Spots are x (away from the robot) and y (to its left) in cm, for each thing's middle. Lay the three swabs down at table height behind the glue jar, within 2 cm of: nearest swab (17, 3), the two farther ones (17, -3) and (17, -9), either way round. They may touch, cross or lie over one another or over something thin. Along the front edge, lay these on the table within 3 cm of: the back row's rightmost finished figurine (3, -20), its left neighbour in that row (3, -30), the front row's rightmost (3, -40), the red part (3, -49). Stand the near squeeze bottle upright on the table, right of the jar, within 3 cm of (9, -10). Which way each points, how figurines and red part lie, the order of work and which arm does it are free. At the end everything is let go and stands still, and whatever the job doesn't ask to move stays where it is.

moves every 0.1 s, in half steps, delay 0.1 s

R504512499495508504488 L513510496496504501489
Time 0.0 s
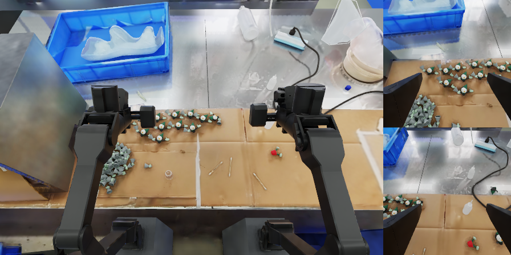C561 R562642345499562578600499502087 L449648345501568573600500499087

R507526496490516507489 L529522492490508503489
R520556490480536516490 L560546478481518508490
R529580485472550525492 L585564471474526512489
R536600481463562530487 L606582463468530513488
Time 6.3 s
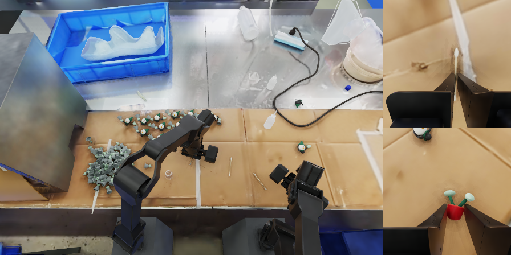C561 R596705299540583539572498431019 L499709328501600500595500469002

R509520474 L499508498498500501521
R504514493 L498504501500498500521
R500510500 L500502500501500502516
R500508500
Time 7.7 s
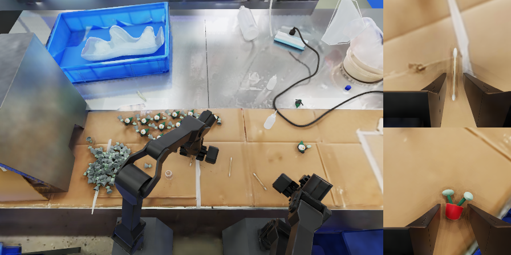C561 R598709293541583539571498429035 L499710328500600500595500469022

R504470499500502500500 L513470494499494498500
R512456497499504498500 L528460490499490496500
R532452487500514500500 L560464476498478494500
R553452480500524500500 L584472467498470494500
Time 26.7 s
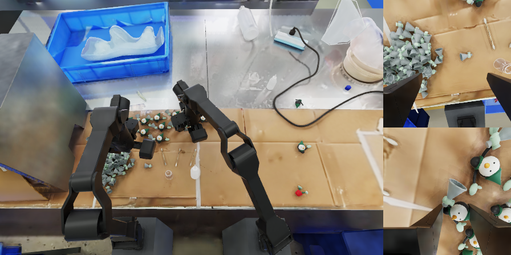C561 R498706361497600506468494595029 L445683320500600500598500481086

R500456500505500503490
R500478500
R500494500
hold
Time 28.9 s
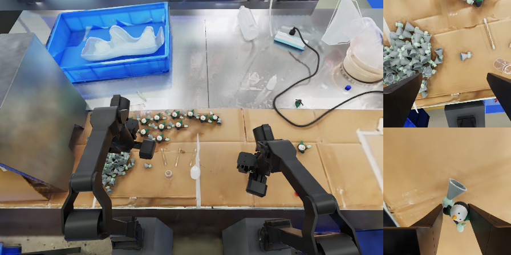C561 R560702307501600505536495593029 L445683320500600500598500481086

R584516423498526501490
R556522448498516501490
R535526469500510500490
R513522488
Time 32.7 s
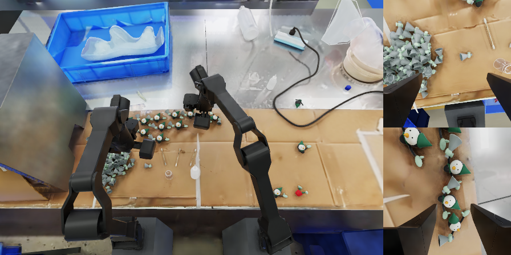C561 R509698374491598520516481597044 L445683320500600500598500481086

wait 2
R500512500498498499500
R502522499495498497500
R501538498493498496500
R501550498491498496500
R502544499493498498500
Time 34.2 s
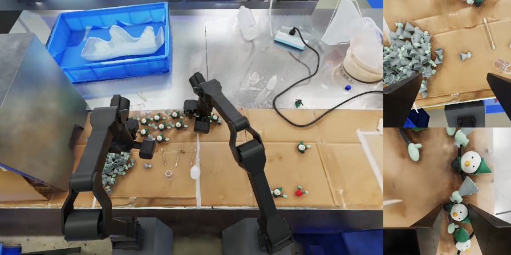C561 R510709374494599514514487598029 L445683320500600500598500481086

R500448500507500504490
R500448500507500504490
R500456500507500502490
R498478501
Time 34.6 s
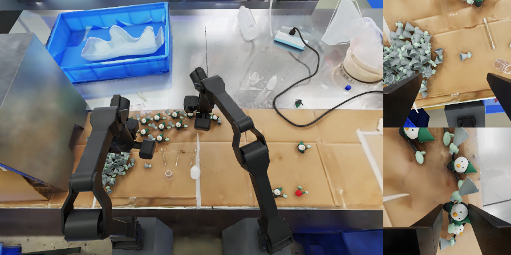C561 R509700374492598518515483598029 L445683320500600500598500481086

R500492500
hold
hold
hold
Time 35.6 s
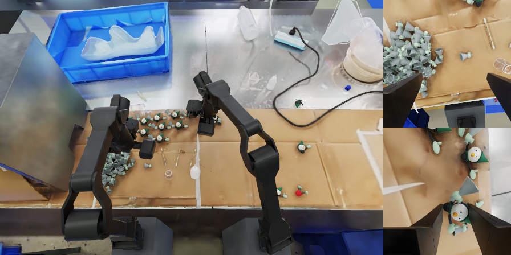C561 R514699364492598518515484598029 L445683320500600500598500481086

R565510375498508499490
R568510370496506499490
R566512368496506499490
R566510370498506499490
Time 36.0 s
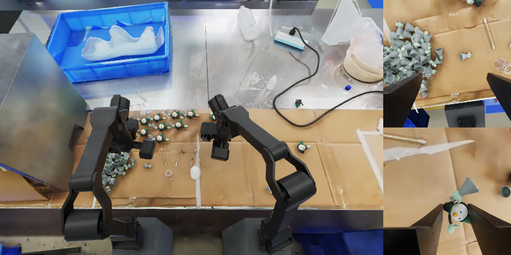C561 R527700339494598516519485597029 L445683320500600500598500481086

R566510370498506499490
R566512370498506499490
R566512368496506499490
R561514380496506499490
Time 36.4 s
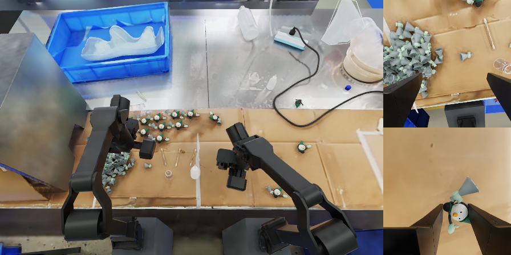C561 R540702313495599515523487596029 L445683320500600500598500481086

R554516393
R537522429
R523528456500502500490
R508522483
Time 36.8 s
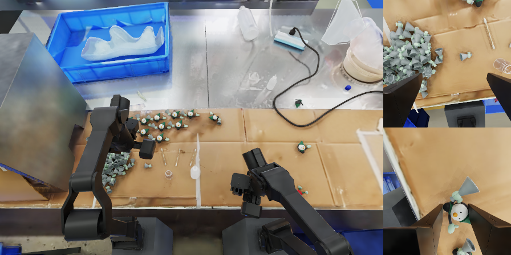C561 R550706295496599514526488596029 L445683320500600500598500481086

R500516494
R500510500
R500508500
R500504500500500500517
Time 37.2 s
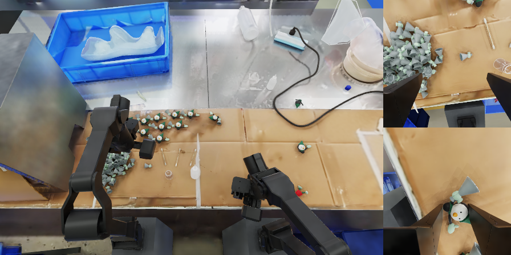C561 R551709293496599514526487596029 L445683320500600500598500481086

R499504498498500501517
R499502498498500501513
hold
hold
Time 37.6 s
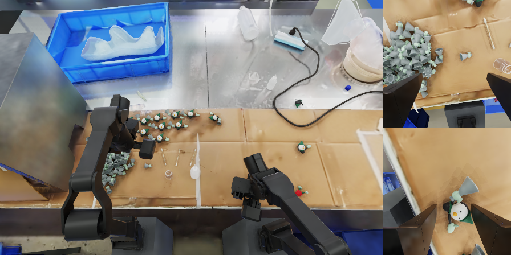C561 R551709293496599514526488596045 L445683320500600500598500481086

hold
R500490500
R501480502
R498464509500502500500
R496450514500504500500
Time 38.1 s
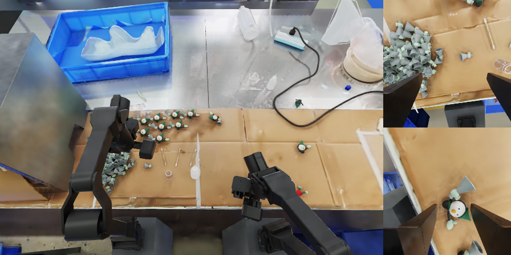C561 R551706294496599513526488596045 L445683320500600500598500481086

R485454548501510502500
R474466576499518502500
R464480613499524504500
R458492629499528504500
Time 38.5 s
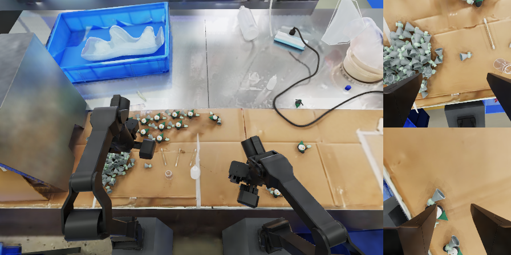C561 R547698305496599513534489593045 L445683320500600500598500481086

R457498640499530504500
R455498638499530504500
R457498638499528504500
R457498638499530504500
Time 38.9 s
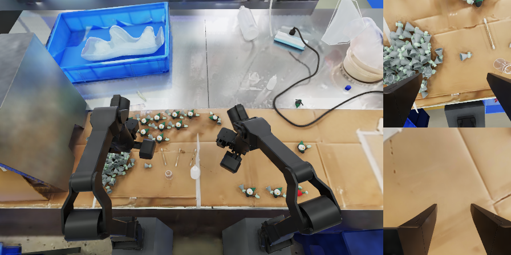C561 R538698333496599514553490585045 L445683320500600500598500481086

R456500636499530504500
R457500638499530504500
R460500626499526504500
R463500615499524502500
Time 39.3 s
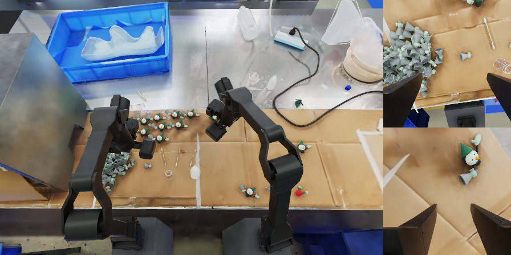C561 R529698361496599514569493572045 L445683320500600500598500481086

R474500581499518502500
R484500551499512502500
R492502523
R498500507
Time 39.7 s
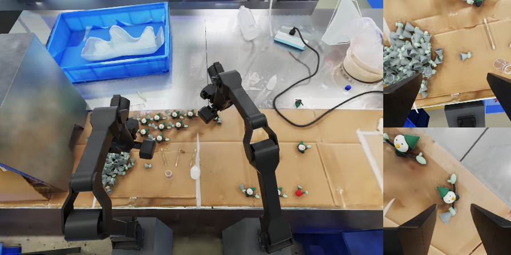C561 R525699375496599514576494564045 L445683320500600500598500481086

hold
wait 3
R500512500499502498500
R499522498498502499500
R499540498493502498500
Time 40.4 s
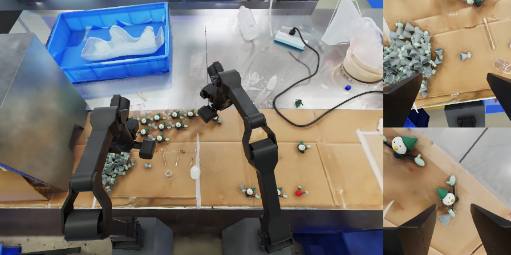C561 R524700376496599513577495564045 L445683320500600500598500481086

R500550500491502498500
R500544500493502498500
R502532499
R502516499498500499478
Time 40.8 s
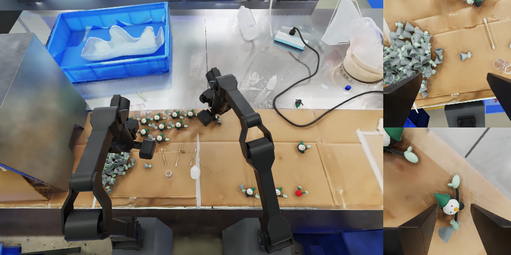C561 R525708375498600509578496563045 L445683320500600500598500481086

R502510499498500499478
R501504502500500500481
R500504500500500500484
R500494500502500499485
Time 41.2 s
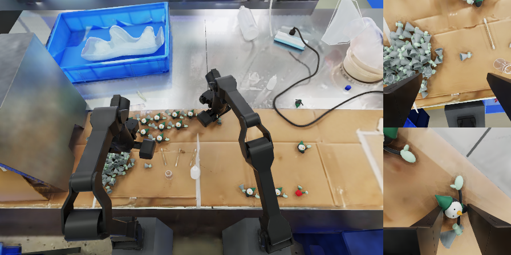C561 R524710376498600508578497563028 L445683320500600500598500481086

R502490499500500500485
R502468499504500501485
R500448500507500502490
R500448500507500502490
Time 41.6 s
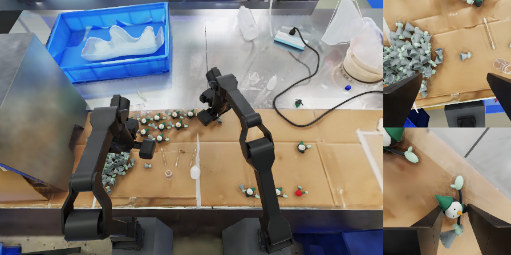C561 R525706376497599510578496563028 L445683320500600500598500481086

R500456500507500502490
R499476498
R500492500
hold
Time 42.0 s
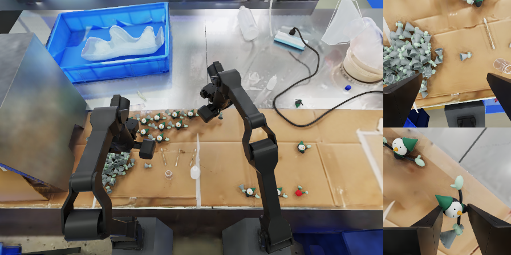C561 R525699376496599514578494563028 L445683320500600500598500481086

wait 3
R504502484
R506504471500496500490
R513506438498490501490
R519508409498486499490
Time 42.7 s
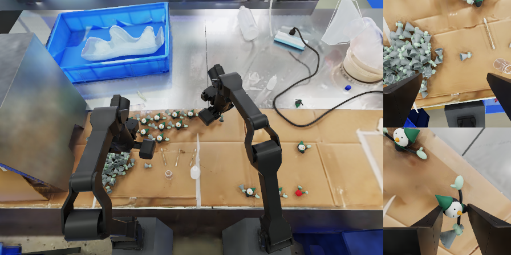C561 R526699371496599513577494564028 L445683320500600500598500481086

R525512384498482499490
R523510372498478499490
R521512367498478499490
R515512366498478499490
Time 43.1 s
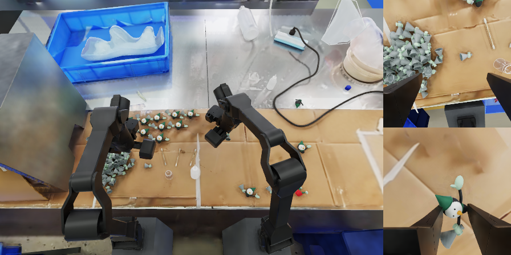C561 R530701348495599511567495574028 L445683320500600500598500481086

R501510366498478499490
R492510367498478499490
R484510365498480499490
R480510368498480499490
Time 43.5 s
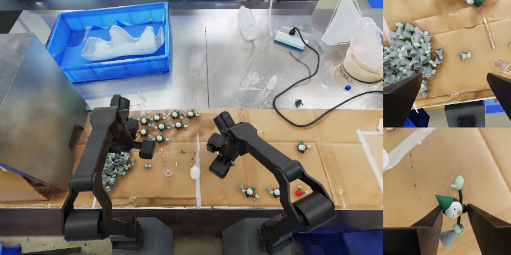C561 R530702321495600508555496583028 L445683320500600500598500481086

R481514385498482499490
R484520403498486499490
R490522438499492498490
R494524464500494500490
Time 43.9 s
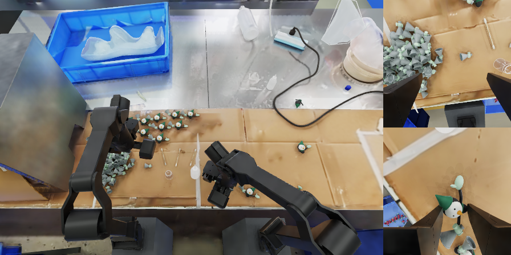C561 R526705299495600506545497589028 L445683320500600500598500481086

R498520486
R499514496
R501508502
R500508500
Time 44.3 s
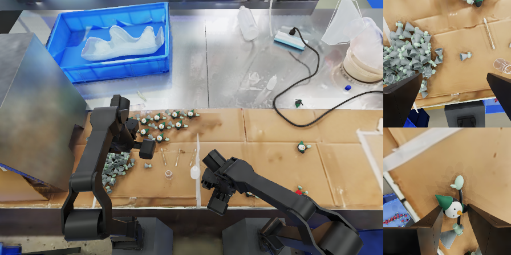C561 R526709296495600506543497590028 L445683320500600500598500481086

R500506500500500500517
R501504498500500500517
R500502500500500500514
hold
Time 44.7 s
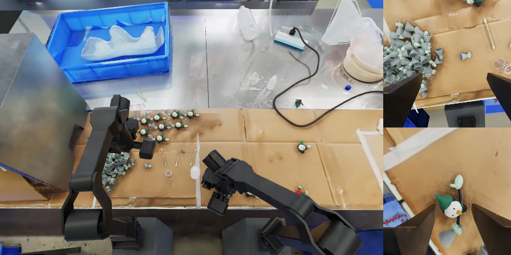C561 R526710296495600506544497590046 L445683320500600500598500481086

hold
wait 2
R500490500
R500482500
R499456498
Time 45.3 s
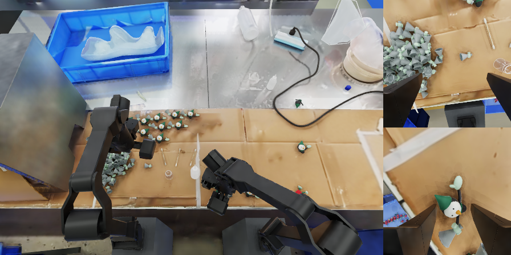C561 R526709296495600506544497590045 L445683320500600500598500481086

R501438498
R500420500500500500540
R501414498499500498540
R498430501500500500526
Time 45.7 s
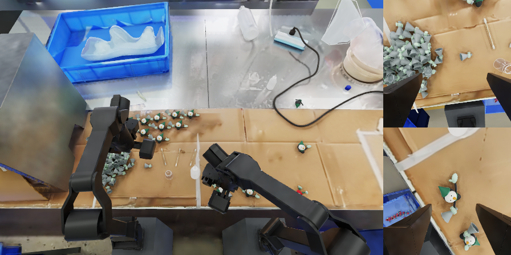C561 R526695296495600506543497590070 L445683320500600500598500481086

R502452499500500500505
R502478499
R500492500
hold
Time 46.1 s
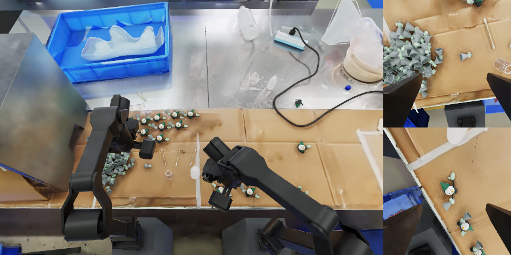C561 R526687296495600506543497590086 L445683320500600500598500481086

hold
hold
hold
hold
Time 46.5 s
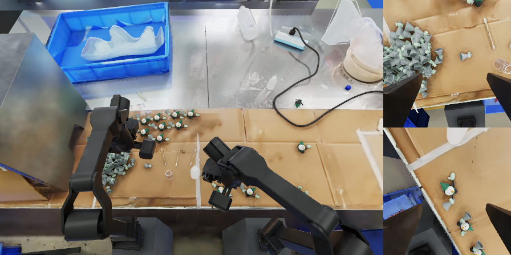C561 R526687296495600506543497590086 L445683320500600500598500481086

hold
hold
hold
hold
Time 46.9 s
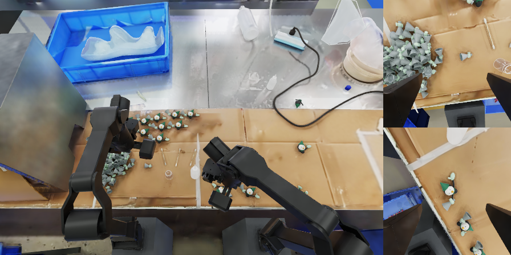C561 R526687296495600506543497590086 L445683320500600500598500481086

hold
hold
hold
hold
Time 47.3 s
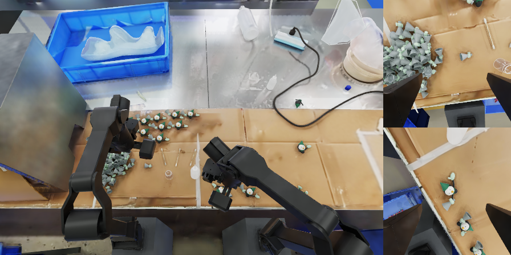C561 R526687296495600506543497590086 L445683320500600500598500481086

done
